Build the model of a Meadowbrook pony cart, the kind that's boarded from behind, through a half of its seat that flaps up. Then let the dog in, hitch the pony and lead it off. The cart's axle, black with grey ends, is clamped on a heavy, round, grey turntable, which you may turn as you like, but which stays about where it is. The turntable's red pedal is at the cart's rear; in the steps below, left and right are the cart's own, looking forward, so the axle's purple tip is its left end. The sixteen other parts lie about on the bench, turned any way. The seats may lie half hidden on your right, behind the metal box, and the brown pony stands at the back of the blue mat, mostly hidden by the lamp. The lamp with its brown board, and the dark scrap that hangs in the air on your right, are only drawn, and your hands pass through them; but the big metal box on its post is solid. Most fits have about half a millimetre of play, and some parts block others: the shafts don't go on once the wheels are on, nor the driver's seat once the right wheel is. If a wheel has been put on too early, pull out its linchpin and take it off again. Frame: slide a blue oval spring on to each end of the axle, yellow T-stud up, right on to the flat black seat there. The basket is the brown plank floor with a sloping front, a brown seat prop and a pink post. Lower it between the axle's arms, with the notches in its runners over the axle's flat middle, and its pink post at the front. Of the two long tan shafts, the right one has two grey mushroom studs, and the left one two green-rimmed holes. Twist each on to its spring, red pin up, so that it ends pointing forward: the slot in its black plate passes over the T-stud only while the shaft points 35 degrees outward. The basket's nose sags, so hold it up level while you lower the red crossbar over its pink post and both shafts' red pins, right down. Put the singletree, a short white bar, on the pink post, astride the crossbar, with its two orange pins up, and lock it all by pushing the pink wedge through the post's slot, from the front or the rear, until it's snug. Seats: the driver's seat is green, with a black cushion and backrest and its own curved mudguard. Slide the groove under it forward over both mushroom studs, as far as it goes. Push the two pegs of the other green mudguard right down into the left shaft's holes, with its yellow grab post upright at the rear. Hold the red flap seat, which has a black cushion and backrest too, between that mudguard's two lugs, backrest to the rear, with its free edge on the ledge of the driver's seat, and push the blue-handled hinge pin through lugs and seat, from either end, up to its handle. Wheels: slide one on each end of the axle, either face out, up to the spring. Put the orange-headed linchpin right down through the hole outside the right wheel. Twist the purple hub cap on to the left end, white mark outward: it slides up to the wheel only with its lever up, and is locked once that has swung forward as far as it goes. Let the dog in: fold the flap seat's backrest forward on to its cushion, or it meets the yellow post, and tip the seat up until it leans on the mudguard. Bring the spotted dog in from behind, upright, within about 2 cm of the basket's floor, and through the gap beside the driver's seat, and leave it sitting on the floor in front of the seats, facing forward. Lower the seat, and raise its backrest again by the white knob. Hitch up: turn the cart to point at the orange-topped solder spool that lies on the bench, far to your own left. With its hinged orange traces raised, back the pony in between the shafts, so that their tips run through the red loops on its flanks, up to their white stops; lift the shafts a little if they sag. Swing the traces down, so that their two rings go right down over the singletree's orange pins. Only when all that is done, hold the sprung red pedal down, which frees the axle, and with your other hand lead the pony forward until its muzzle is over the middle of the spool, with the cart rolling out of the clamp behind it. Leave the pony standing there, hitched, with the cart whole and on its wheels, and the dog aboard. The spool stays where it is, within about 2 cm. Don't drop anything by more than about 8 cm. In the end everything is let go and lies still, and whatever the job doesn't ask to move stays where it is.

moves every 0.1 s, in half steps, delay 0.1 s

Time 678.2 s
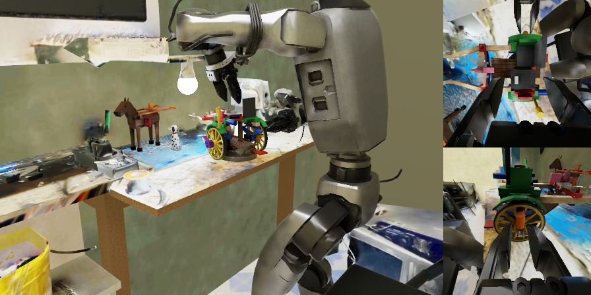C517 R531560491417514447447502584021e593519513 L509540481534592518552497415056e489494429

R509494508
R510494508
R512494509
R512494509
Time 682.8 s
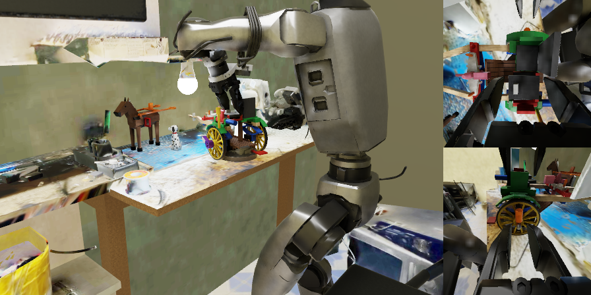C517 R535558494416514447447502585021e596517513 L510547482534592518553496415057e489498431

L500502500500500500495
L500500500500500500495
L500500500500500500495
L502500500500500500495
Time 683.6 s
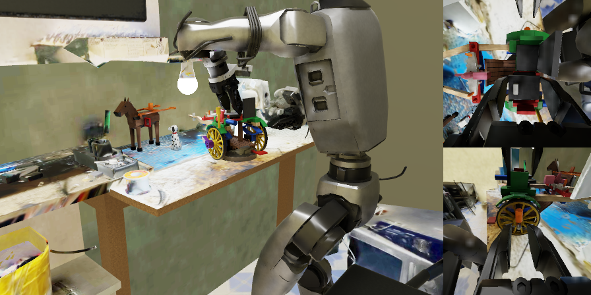C517 R535558494416514447447502585021e596517513 L510548481534592518553497415046e489498431

L500500500500500500495
L500500500500500500495
L500500500500500500509
hold
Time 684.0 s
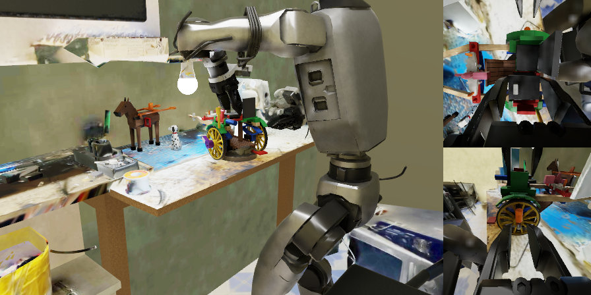C517 R535558494416514447447502585021e596517513 L510548481534592518553497415045e489498431

hold
hold
L497490497
L491478494
L493478496
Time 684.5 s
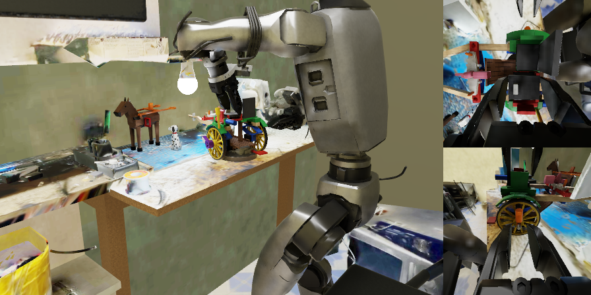C517 R535558494416514447447502585021e596517513 L510547481534592517553496415046e489498430

L489476496
L485476493
L487478493
L485480493
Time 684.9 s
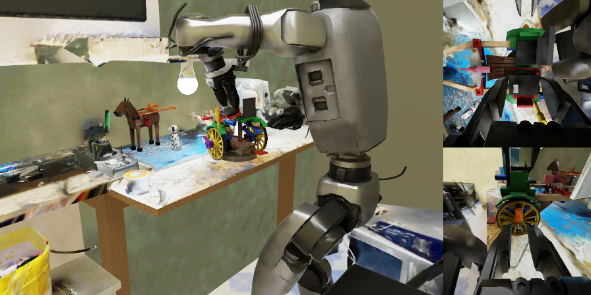C517 R535558494416514447447502585021e596517513 L508544480534592517553496415046e489496428

L481480492
L483482494
L481486494
L479488491
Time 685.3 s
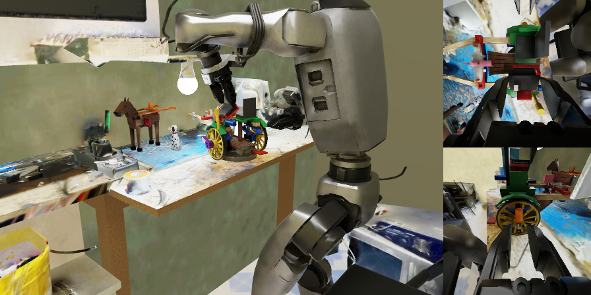C517 R535558494416514447447502585021e596517513 L506542478535592517552496415046e489495426

L477488491
L477490491
L477494491
L477496491
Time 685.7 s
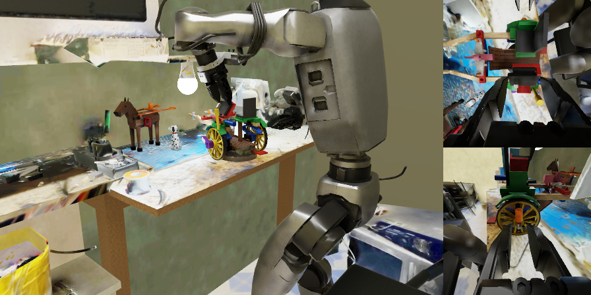C517 R535558494416514447447502585021e596517513 L503540477535592517552496415046e489494424

L481498492
L486500491
L486500491
L486502491
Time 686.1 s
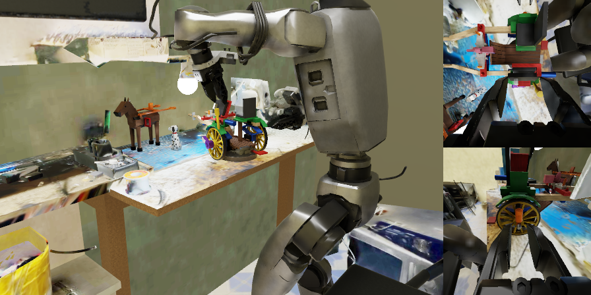C517 R535558494416514447447502585021e596517513 L500540475534592518552497415046e489494422

L487502493
L489502494
L491502494
L491500494
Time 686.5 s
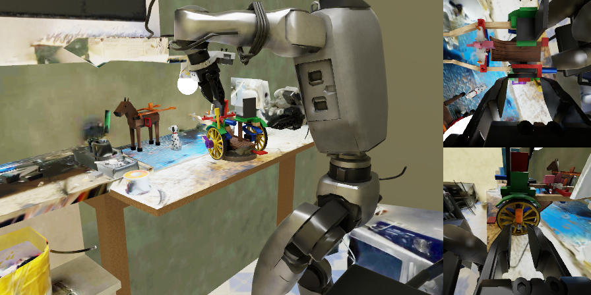C517 R535558494416514447447502585021e596517513 L499540474534592518552497415046e489494421

L493502494
L493502494
L491504494
L491504494
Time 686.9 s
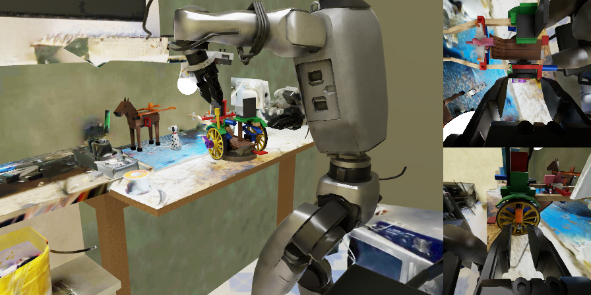C517 R535558494416514447447502585021e596517513 L498540474534592518552497415046e489494420

L491504494
L493502494
L493502494
L493504494
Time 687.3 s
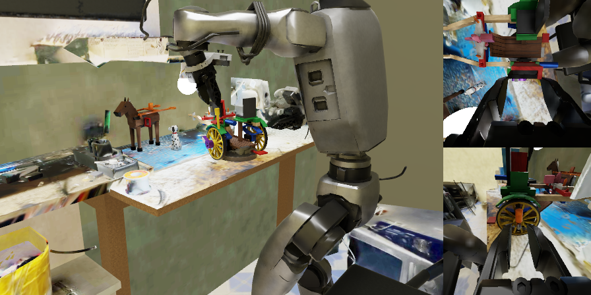C517 R535558494416514447447502585021e596517513 L497540473534592518552497415046e489494420

L491504494
L493502496
L497500497
hold
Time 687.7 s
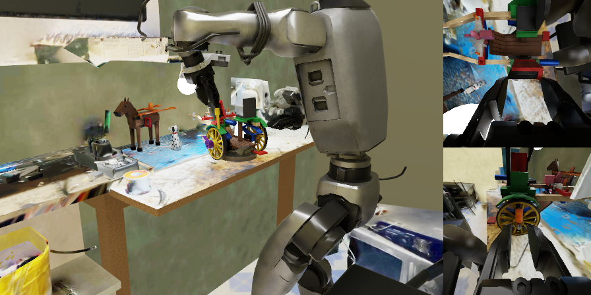C517 R535558494416514447447502585021e596517513 L496541472534592518552497415046e489494419

hold
hold
L498500498498498498514
L500500498498498498509
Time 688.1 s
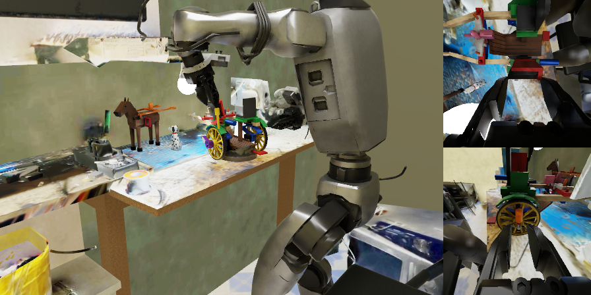C517 R535558494416514447447502585021e596517513 L496541472534592518552497415050e489494419

L500500500
hold
hold
hold
